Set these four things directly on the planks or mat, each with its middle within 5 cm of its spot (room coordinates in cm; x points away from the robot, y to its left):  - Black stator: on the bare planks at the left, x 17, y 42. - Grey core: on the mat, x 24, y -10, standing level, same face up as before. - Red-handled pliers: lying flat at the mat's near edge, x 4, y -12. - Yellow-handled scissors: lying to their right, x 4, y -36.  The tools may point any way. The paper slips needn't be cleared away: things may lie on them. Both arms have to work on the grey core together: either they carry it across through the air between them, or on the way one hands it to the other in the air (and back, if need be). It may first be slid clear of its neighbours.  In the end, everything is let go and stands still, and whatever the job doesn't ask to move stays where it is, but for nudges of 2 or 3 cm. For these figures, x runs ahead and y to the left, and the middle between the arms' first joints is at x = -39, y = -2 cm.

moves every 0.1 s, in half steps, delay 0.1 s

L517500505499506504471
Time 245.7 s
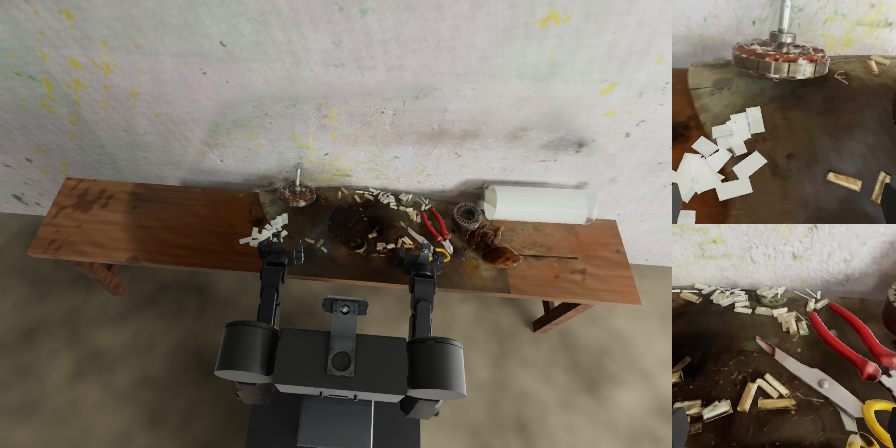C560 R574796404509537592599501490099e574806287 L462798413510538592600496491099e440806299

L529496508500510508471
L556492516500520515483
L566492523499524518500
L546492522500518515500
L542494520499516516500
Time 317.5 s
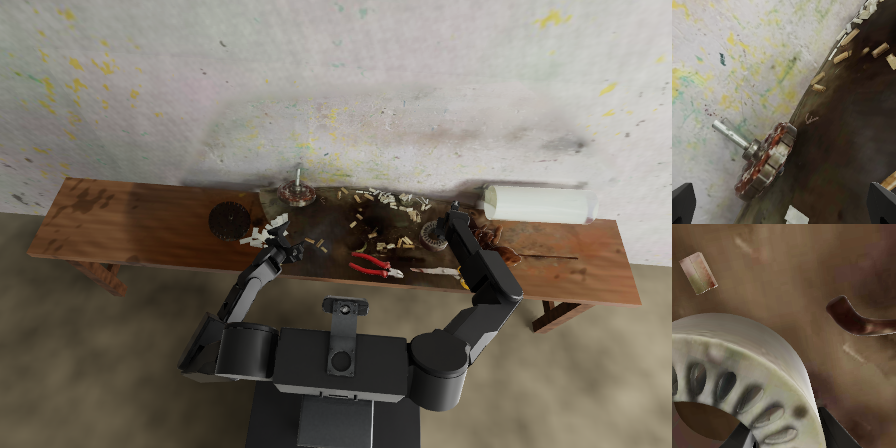C560 R607823428505599515596499473028e619750349 L472788415548523585550573453085e403789314

R497516489498500501472
R497516489
R497516489
R497516489
R497516489
R497516489
R497516489
R497516489
R497516489
R496500499499500502490 L519500499504504501500
R497482512503500503490 L538500498507510504500
R497454518508500502490 L562502495507514504500
R498428522510500503490 L568502497511516505500
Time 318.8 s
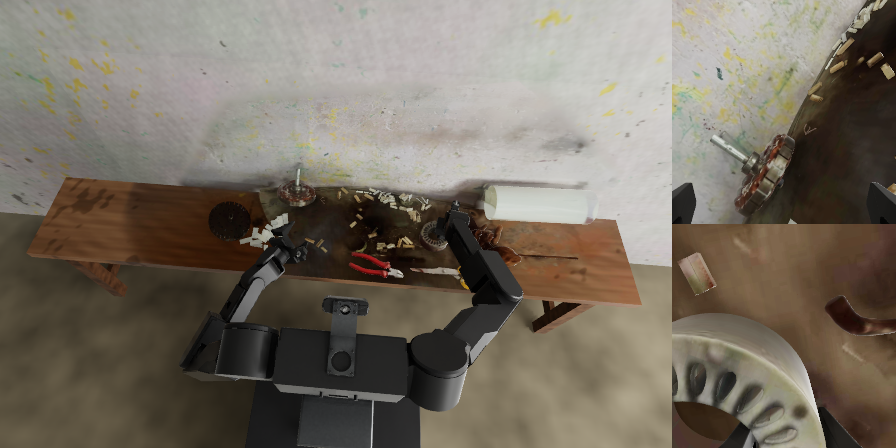C560 R607823427505599515596499472028e620749349 L479787414552520583545577454085e405790316

R499412527510500503490 L562504495509514505500
R493386533514498502490 L559510498507514504500
R481360544518494503490 L562512501509514507500
R474350549522490504490 L566512502509514507500
R470352547522488504490 L569510499509516505500
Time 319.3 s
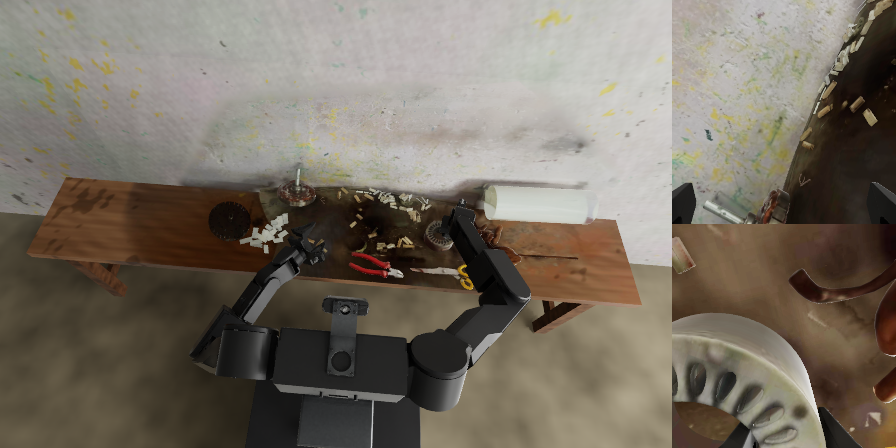C560 R609812425505599511595498469028e623744348 L496786413563514577534584457085e410792323

R469360537518486503490 L566512500509516507500
R470366531516486503490 L565514500506514508500
R459374534516478501490 L568512501509516507500
R448382535518470501490e509436511 L573510500510518507500
R444392534518470503490e505434512 L566514502508514509500
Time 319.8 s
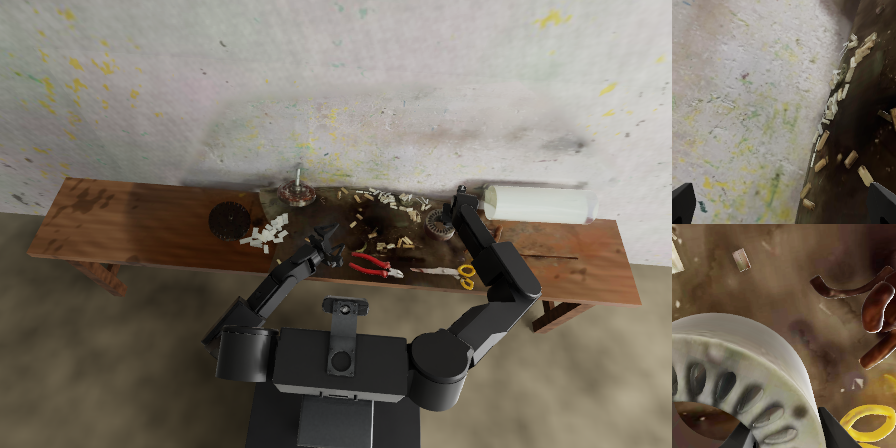C560 R604796427504599513598499480028e625736348 L513786412573510568522590462085e418793332

R444402530514468502490 L565512504510514507500
R446412530514470502490 L569514505512516508500
R447422526514474502490 L560516507510514507500
R434426527515468504490 L559516511514514508500
R425424530515462504490e490450520 L561518513518516511500
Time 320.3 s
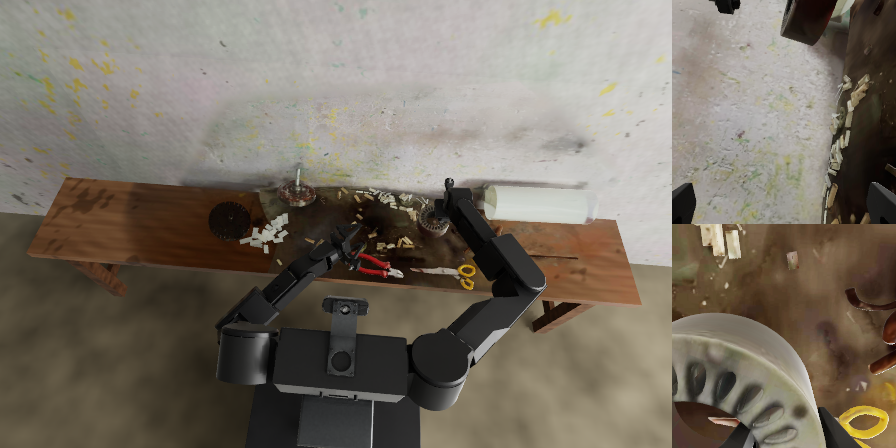C560 R596790427501599513600498502028e625730350 L530786412581506558512596474085e426792342

R435426531515472504490e490444522 L546520513509510507500
R432422533515470500490 L539516517511508505500
R433426531515468504490 L534522518516510509500
R434434527513472504490 L533522522512510508500
R438434528513476504490 L527516522511506505500
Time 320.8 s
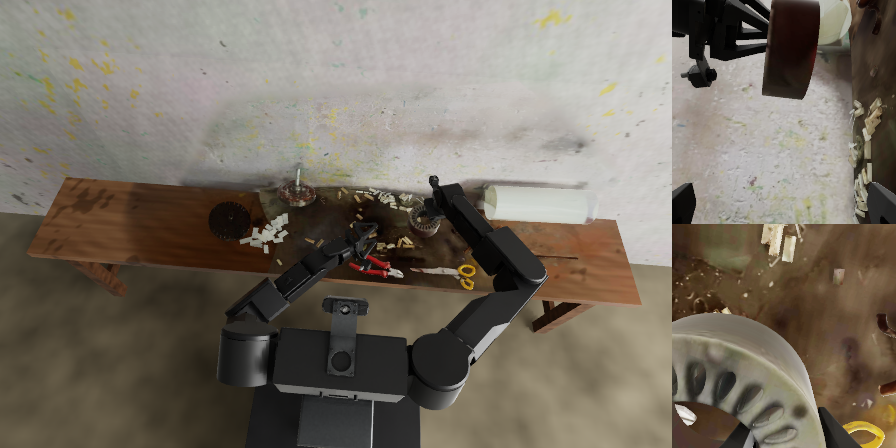C560 R587788428498599514597499523028e623725353 L541786414587502549505599487085e433789350

R442432527513476504490e486454519 L522520519509504507500
R446430528513480504490e486450519 L519522514507504506500
R452428528513482504490 L515516513507504504500
R455432527513484504490 L511514513505504504500
R455438525513486506490 L511514513505502504500
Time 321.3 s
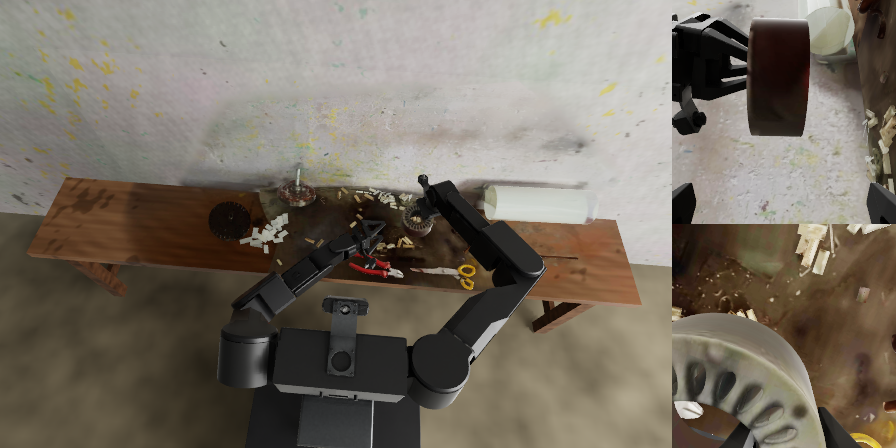C560 R582786429496599513594499535028e621721356 L546787417590500545502600496085e437788354

R455438527513484506490 L511514513505502504500
R455436527513484504490e485454515 L512514510503504503500
R463434529513490504490e487450515 L505514510
R471432527512492501490 L500512508
R476436526513496506490 L498512506
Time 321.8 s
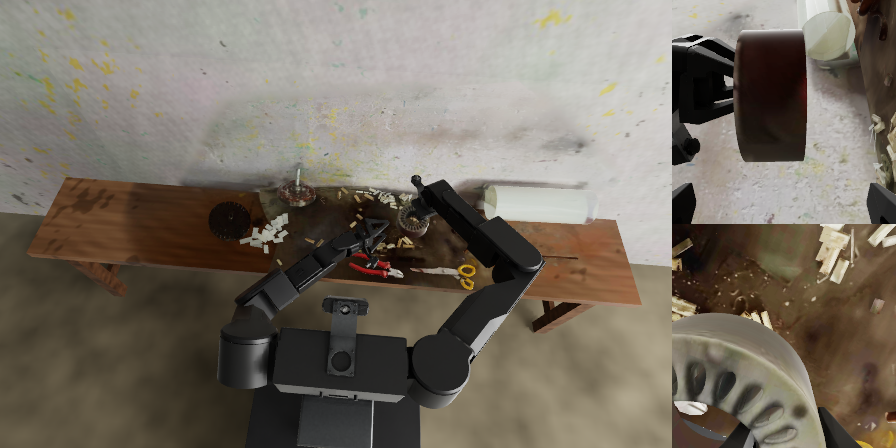C560 R578785429496599513591498541028e620718358 L548788418591499542501600500085e439786356

R475442522511496505490 L499510504
R475444522511496505490 L499510504
R475444522511496505490 L499510504
R475444522513496506490 L499508504
R475444522513496506490 L499508504
R475444522511496505490 L497508503
R476444520511496505490 L497510503
R475444522511496505490 L497508503
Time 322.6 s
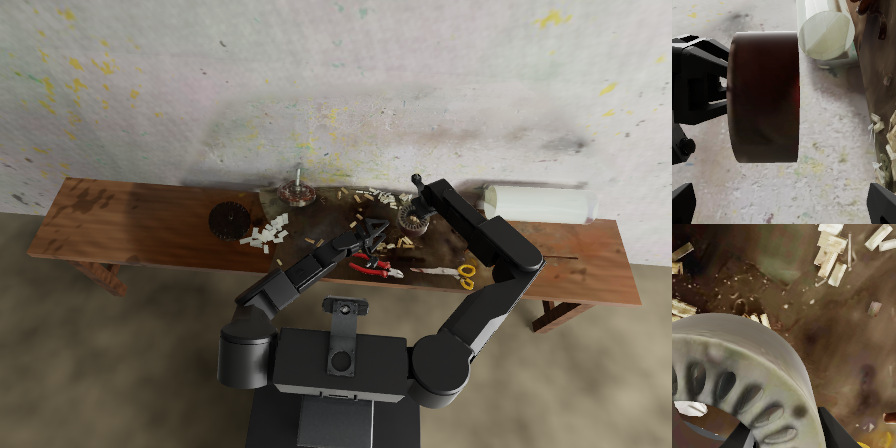C560 R578785429496599514591498541028e620718358 L548788418591499543501600500085e439786356

R475444522511496505490 L499510504
R475442522511496505490 L497508503
R475444522511496505490 L497508503
R475442522511496505490 L497508503
R475442522513496506490 L497508503
R474442524513496506490 L497508503
R475444522511494505490 L497508503
R475444522511494505490 L497508503
R475444522511496505490 L499506502
R477442522511498505490
